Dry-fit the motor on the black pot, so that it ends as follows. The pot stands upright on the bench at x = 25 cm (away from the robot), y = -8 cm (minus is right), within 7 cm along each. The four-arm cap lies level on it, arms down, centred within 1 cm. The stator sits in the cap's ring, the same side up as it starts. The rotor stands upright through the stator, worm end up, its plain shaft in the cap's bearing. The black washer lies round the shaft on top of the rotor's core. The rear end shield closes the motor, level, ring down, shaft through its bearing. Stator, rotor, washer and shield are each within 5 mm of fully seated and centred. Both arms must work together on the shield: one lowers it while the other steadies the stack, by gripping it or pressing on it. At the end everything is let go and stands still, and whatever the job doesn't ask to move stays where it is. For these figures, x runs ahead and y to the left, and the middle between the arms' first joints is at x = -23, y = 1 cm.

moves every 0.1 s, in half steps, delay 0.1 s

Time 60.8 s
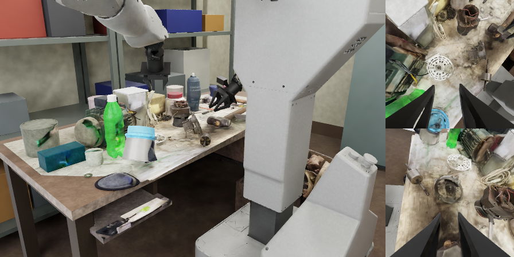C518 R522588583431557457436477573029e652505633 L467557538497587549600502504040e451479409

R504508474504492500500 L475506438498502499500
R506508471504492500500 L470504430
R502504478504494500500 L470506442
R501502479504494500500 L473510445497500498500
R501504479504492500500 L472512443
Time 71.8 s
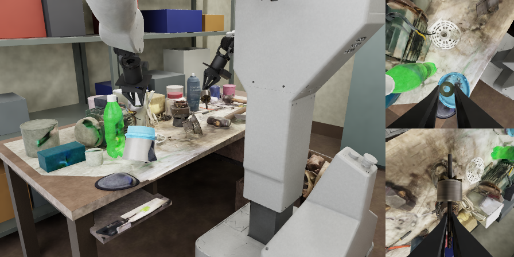C518 R512566582451586487422450462008e634504640 L456563510503593537599503484025e463467392

R466460536520492510492e490494505 L525484570505502503500
R474468524512494507492 L519486557506502501500
R474474519512494507492 L517490555507502500500
R476476520514494508492 L514496561506502501500
R469468528518492509492 L516496573506502501500
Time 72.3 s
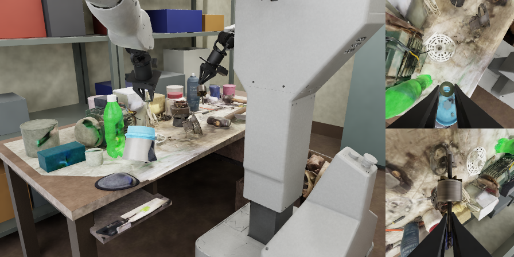C518 R508561589449586495426453452008e632503641 L462562522504592540599503483025e457473399

R473470521514494508492 L515492559506502501500
R473474521514496508492 L512496557506504501500
R474476519516494508492 L507504561506502501500
R471474524518492509492 L509506576509502501500
R476476516512494507492 L509498555507504500500
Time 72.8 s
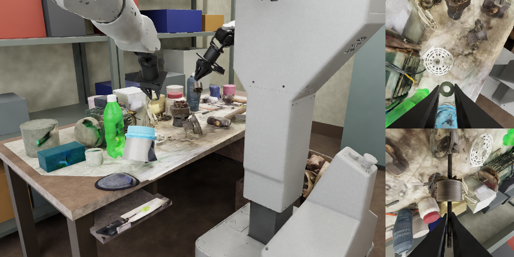C518 R503557595445584504431458441008e630501642 L467564536506590543598503481025e451482410

R475476517514494508492 L506502551510504499500
R473478521520492510492 L501508559512502500500
R473478521518492509492 L504510559510502499500
R470476522520492510492 L511510566511506497500
R466474524526490511492 L508512571514506497500
